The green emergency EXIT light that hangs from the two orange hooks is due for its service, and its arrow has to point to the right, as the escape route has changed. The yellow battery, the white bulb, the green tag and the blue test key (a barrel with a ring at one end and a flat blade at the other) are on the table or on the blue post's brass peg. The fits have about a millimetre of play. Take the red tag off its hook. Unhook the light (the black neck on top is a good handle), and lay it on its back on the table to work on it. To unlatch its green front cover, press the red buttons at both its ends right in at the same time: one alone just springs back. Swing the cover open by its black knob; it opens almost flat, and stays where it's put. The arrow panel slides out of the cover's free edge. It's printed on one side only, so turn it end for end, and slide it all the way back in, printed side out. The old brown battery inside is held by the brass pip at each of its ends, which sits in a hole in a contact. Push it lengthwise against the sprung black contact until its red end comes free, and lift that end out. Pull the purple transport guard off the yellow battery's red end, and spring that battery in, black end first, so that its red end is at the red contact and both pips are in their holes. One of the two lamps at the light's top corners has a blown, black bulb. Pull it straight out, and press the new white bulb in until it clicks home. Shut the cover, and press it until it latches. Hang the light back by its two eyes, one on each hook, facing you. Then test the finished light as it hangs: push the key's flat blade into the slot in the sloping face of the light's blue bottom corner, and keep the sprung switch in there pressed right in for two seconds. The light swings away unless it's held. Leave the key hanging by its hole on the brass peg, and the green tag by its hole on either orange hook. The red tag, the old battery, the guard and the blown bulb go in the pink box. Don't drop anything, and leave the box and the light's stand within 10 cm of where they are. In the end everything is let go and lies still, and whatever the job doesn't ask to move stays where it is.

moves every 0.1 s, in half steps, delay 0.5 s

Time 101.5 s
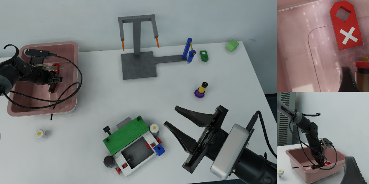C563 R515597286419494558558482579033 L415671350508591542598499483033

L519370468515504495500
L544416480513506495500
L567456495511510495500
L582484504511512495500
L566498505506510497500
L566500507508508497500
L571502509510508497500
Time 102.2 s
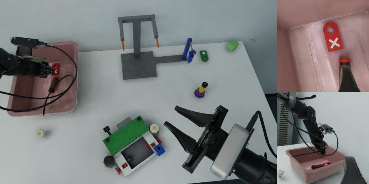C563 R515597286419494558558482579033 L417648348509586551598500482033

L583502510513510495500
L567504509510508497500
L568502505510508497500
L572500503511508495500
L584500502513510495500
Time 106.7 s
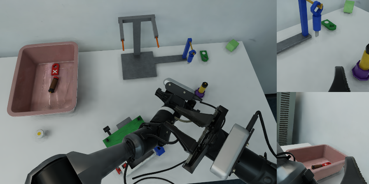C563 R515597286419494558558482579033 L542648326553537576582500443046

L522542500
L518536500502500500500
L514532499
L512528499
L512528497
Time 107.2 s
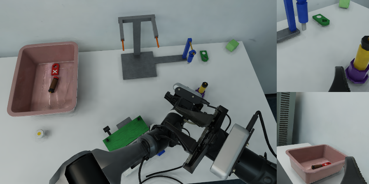C563 R515597286419494558558482579033 L550658328553536577582499443046

L512526497
L512526497504500500500
L508524497
L504518498
L502514498
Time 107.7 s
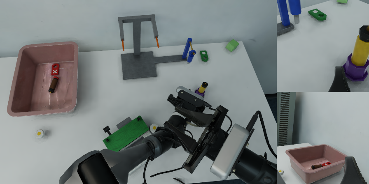C563 R515597286419494558558482579033 L553663328553535577582500443046

L502510498
L502510498
L502510496
L502510496
L502506496
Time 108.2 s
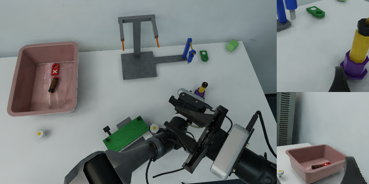C563 R515597286419494558558482579033 L554666328553534577582500443046

L502504498
hold
hold
hold
hold
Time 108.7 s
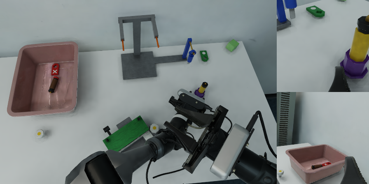C563 R515597286419494558558482579033 L554666328553534578582500443046

L511508515
L517516528
L519522532498498502500
L513526529494498503500
L510524525494498503500
L506520523
L500516518
L500514518
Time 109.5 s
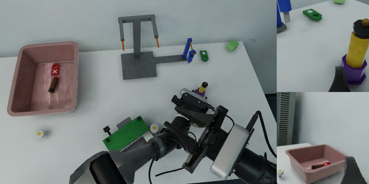C563 R515597286419494558558482579033 L558667330554532578582501443046

L502512518
L502512518
L502514520
L500512516
L497510512
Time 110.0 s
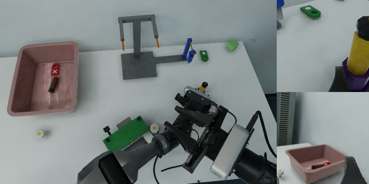C563 R515597286419494558558482579033 L561670333553533578583501444046

L495506508
L495504506
L495504506
L495504506
L496504504
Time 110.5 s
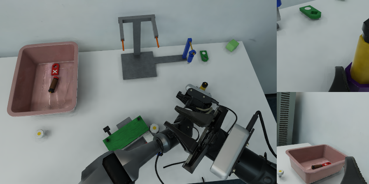C563 R515597286419494558558482579033 L563672336553533578583501444046

L498502504498500500471
L498500500500500500471
L500500500500500500484
L500500498500500500488
L500500498500500500488
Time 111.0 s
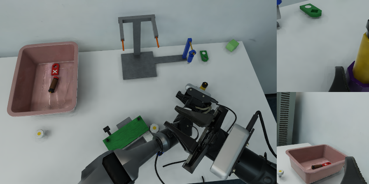C563 R515597286419494558558482579033 L562672336553534578583501444046

L500500498500500500488
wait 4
L498472500
L498442500
L498424500
L491406513506498497490
L478400522510496497490
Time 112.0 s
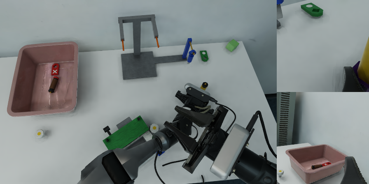C563 R515597286419494558558482579033 L562672337553534578583500444029

L471408527510494497490
L458414536514492497490
L452414541516490498490
L445414543519488496490
L458428534517490496490
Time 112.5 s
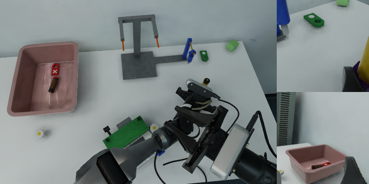C563 R515597286419494558558482579033 L561663337552535578583501444029

L457426530517490494490
L453420527519492494490
L447412529521492494490
L457422528519492494490
L455418526519492494490
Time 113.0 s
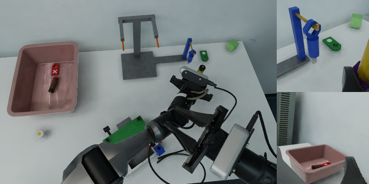C563 R515597286419494558558482579033 L553650343549529582586504448029

L452414521521492494490
L448408521523494492490
L458420518521494492490
L456416516521496492490
L453412511521496492490
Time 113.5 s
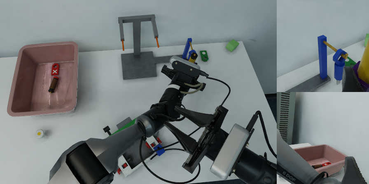C563 R515597286419494558558482579033 L544639348546520587588506452029

L447404509523498492490
L457416508521498492490
L455414504521498492490
L452412497523500492490
L448404493525502490490
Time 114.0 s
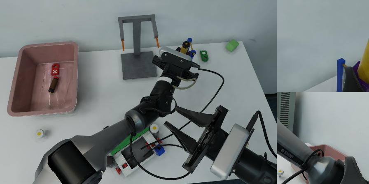C563 R515597286419494558558482579033 L536627351544510589589508455029

L458416496521502490490
L457416488521506490490
L452418477523510492490
L447412471525512492490
L458424478521508492490
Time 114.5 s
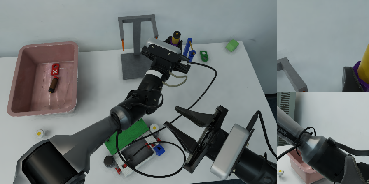C563 R515597286419494558558482579033 L527615352545500589589510455029

R489500507502492502500 L461430464519514494490
R479498514504484502500 L461436450517520494490
R468492515506476505500 L456436437517526496490
R473496509504480502500 L469444453515520495490
R471498509504478502500 L474458443511522495490
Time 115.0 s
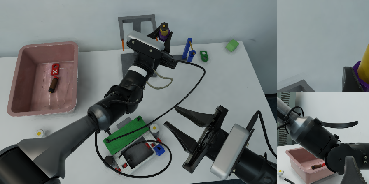C563 R515597286419494558558482579033 L518603349550489586587512451029

R468500515504478500500 L475472431506528497490
R466496519506476503500 L472478421504532498490
R466496519506474503500 L476486415502534500490
R466500519504474502500 L481494412498532500490
R466496517506472503500 L483500412494532499490
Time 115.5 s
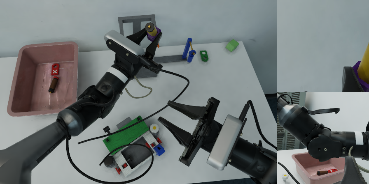C563 R511595288414491550551480584033 L510595340560483578580514441029

R477500510502480502500 L484508414492530501490
R487502505500490502500 L484512414490530501490
R496504500 L486514418490528501490
R500506500 L492506441492522499490
R500506500 L493502449494518499490
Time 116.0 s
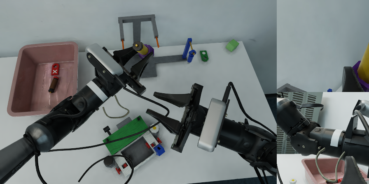C563 R503594293407488535537478590033 L505595324575487564566513426028

R500506500 L494502455494514499490
R500504500 L494502459494512499490
R500504500 L493500465496510500490
L495498471496510498490
L496494476498508498490
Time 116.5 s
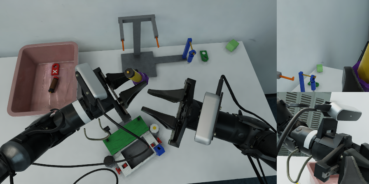C563 R501594293405487530532477592033 L501601308586495551551507414028

L498494480498508498490
L498492482500506498490
L498492482500506498490
L498492482500506498490
L497490486500504496490
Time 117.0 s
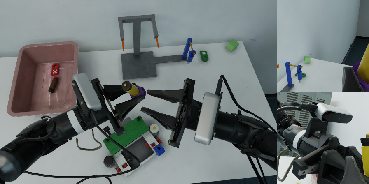C563 R501594293405487529532477592033 L500604301589500545545502411028

L499488492
L500486496
L500484498503502494490
L500484498503502494490
L500484498502502496490
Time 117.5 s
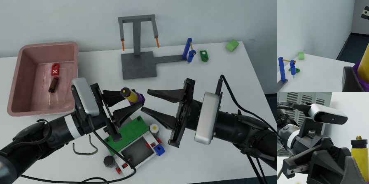C563 R501594293405487529532477592033 L499605297591502542542501409028

L500488500
L500490502
L500492502
L500494502
L500496500
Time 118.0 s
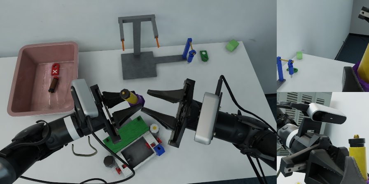C563 R501595293405487529532478592033 L499605297591502541541500409028

hold
hold
hold
hold
R481498504502498498500
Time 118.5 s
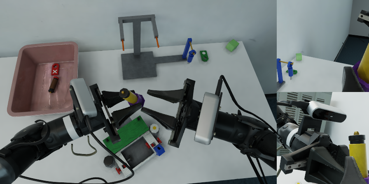C563 R501595293405487529532478592033 L499604297591501541541500409028

R467498507
R461496510
R465492513
R470492515
R475490514
R481492510
R481492510
R481490510
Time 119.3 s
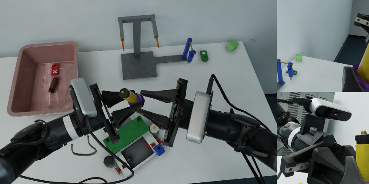C563 R497595293405488527530478593033 L499604297591501541541500409029

R481490510
R481490510
R487492509
R491492507
R495494506
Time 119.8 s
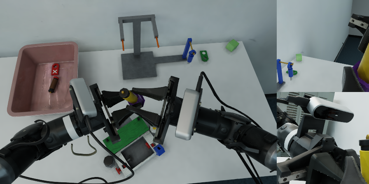C563 R493595295405488528530478593033 L499604297591501541541500409029

R495494506
R496494504
R496494504
R498496504502502500476
R500496502502500500476
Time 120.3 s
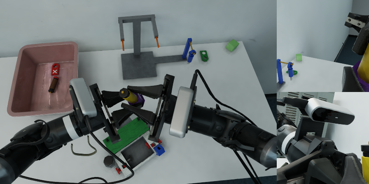C563 R490595296405488528530478593033 L499604297591501541541500409029

R500498500502500500489
R498498498502500500489
R498498498502498500489
hold
hold
hold
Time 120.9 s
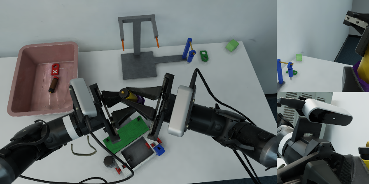C563 R490594296405488529531477592020 L499604297591501541541500409029

hold
R501490494502498502490 L500510502498500502490
R501482492504498504490 L500520504496498504490
R501476488505496507490 L500528504495498506490
R501468488505496509490 L500536504493498509490
R501462486507494511490 L500544504491498511490
R502458484509494513490 L500552504489498511490
R504458484509494513490 L500550504489498511490
R504454482509494513490 L500556504487498513490
R506462484507496511490 L497556506487496513490
R505468486505498509490 L500550504489498511490
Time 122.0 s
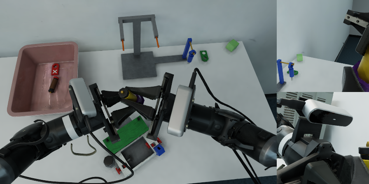C563 R490594296405487529531476592020 L499604297591501541541501409029

R505468486505498509490 L500542502491498509490
R505466488505498511490 L500536500491498507490
R505466488505498511490 L500532500493500507490
R505470490503498508490 L502528500493500505490
R505476492503498508490 L502526500493500505490
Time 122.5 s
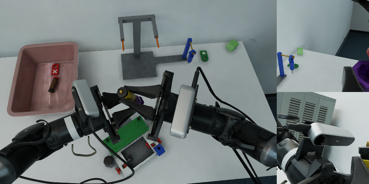C563 R489589295405482525529474592020 L499608297591505541542500409029

R507480495501500506490 L502526500493500505490
R507482495501500506490 L502522500494500503490
R506484497 L500516498
R506484497 L500508498
R504486496
